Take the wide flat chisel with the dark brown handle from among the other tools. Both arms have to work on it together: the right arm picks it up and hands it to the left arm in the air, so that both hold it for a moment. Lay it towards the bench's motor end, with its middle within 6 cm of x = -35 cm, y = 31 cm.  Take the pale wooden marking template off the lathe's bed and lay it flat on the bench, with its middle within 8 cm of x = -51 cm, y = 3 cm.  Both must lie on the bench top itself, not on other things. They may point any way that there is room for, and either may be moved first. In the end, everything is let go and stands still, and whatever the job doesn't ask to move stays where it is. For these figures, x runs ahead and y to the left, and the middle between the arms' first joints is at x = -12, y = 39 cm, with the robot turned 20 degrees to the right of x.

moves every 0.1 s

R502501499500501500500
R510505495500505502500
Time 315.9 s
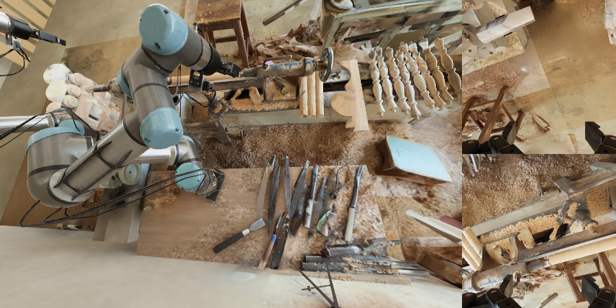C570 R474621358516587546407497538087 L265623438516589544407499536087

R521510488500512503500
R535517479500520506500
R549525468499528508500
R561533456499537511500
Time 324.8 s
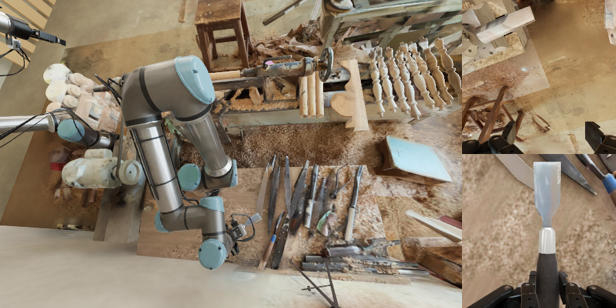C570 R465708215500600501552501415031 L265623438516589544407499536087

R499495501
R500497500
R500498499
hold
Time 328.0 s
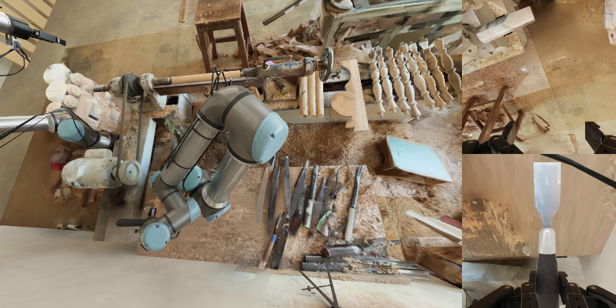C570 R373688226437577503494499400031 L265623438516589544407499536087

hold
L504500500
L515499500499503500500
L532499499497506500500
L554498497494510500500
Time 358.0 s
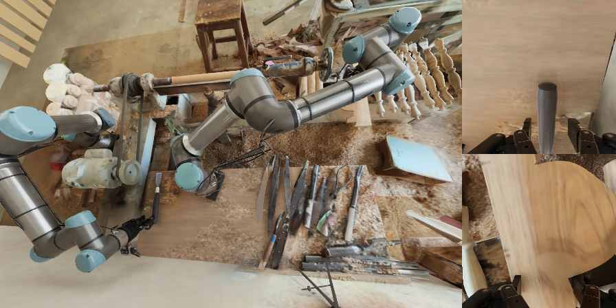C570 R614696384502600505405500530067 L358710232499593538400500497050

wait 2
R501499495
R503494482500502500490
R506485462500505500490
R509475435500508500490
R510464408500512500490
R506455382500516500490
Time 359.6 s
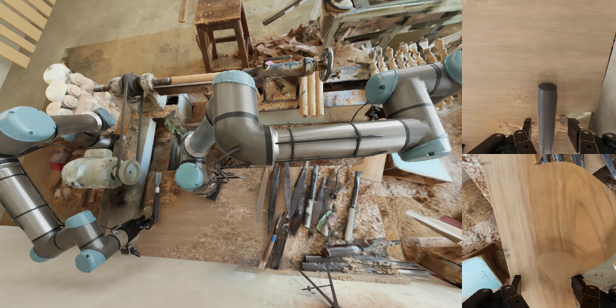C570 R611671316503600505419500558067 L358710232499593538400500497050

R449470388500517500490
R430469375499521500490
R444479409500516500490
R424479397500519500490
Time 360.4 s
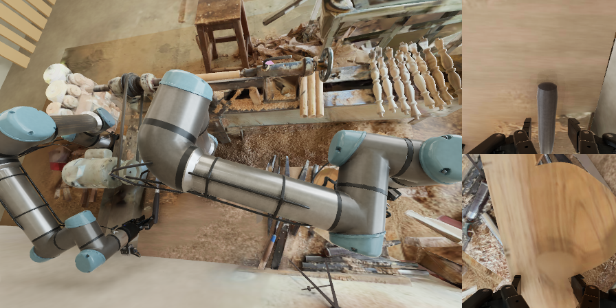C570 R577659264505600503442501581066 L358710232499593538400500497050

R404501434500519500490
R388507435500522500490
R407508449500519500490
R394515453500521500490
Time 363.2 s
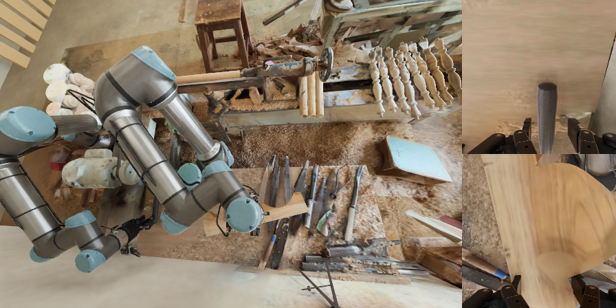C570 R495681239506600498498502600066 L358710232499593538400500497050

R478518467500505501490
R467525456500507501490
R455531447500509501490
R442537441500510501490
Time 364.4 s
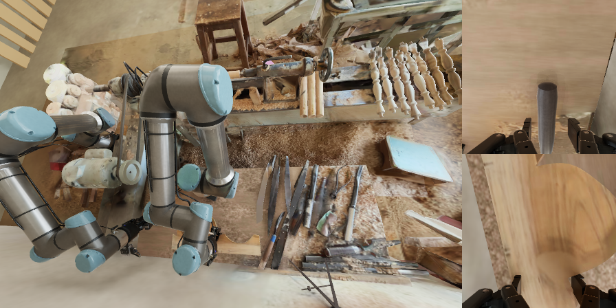C570 R448708206504600497525502597066 L358710232499593538400500497050

R424535501500511500490
R436530505500510500490
R449524507500508500490
R463517507500506500490
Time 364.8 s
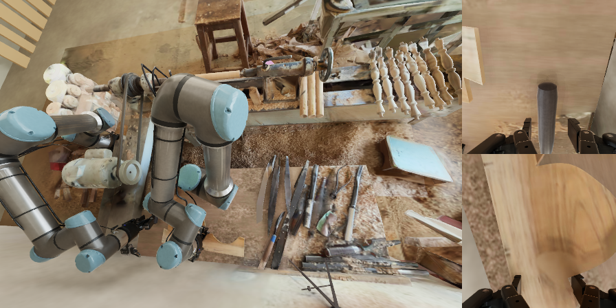C570 R433715206504600497532502595066 L358710232499593538400500497050

R477511505500504500490
R487506503
R493504502
R497502501
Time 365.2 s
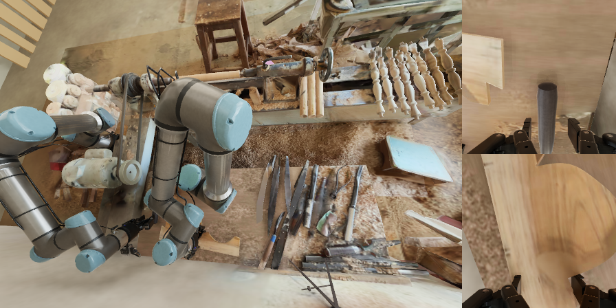C570 R427717207504600497535502594066 L358710232499593538400500497050

hold
hold
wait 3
R501506500
R501512499
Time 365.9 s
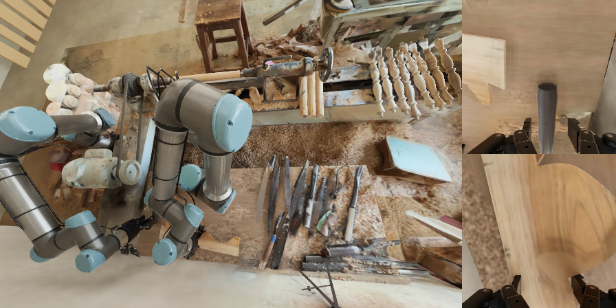C570 R427718208504600497535502593066 L358710232499593538400500497050

R501517499
R501518499500499500490
R501516500
R501514500
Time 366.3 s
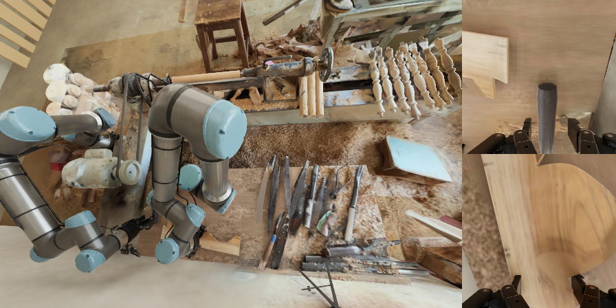C570 R427722207504600497535502594066 L358710232499593538400500497050

R501511500
R500509500
R500507500500500500521
R500504500500500500521
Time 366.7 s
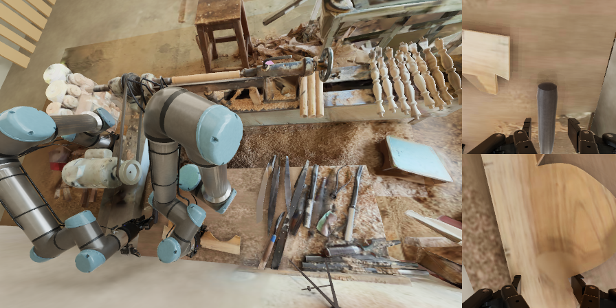C570 R427724207504600497535502594066 L358710232499593538400500497050

R500502500500500500521
R500501500500500500521
R500501500500500500521
R500501500500500500508
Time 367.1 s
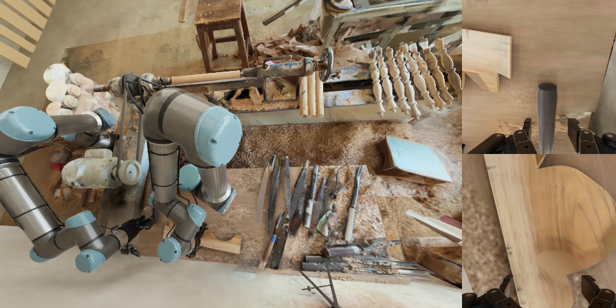C570 R427725207504600497535502594087 L358710232499593538400500497050

R500500500
hold
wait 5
R500494500
R500488500
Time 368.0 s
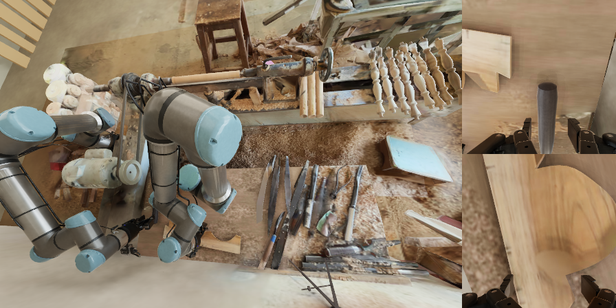C570 R427725208504600497535502594087 L358710232499593538400500497050

R500482500
R500478500
R500476500
R500476500
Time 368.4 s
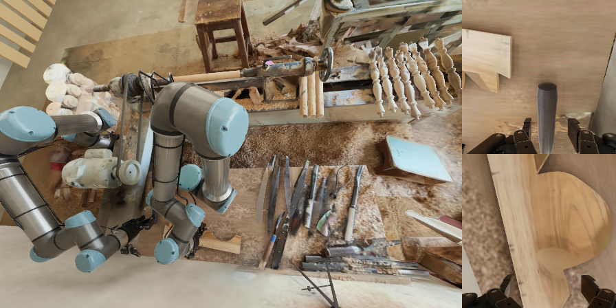C570 R427720208504600497535502594087 L358710232499593538400500497050

R500475500
R500475500
R500480499
R500486499
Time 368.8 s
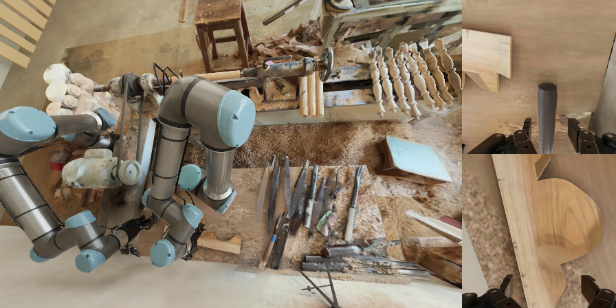C570 R427714208504600497535502594087 L358710232499593538400500497050

R500492499
R500496500
R500498500
hold
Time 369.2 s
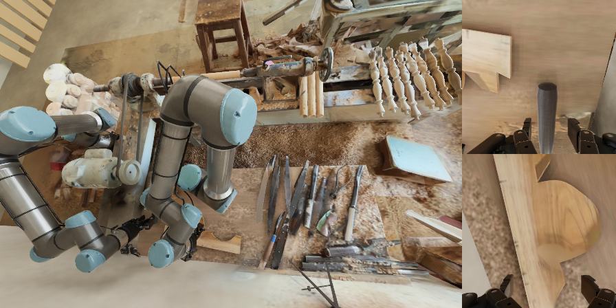C570 R427713208504600497535502594087 L358710232499593538400500497050

hold
hold
hold
hold
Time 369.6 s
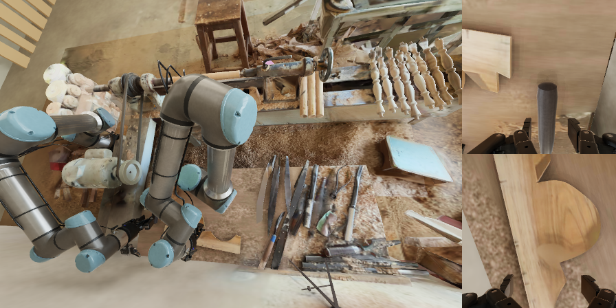C570 R427713208504600497535502594087 L358710232499593538400500497050

hold
hold
hold
hold
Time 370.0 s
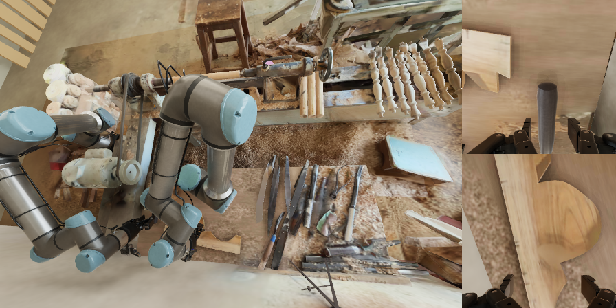C570 R427712207504600496535502594087 L358710232499593538400500497050

hold
hold
hold
hold
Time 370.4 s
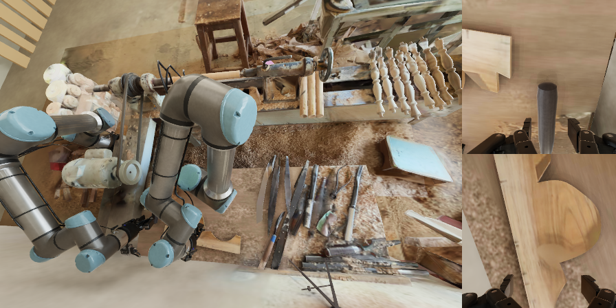C570 R427713208504600497535502594087 L358710232499593538400500497050

done
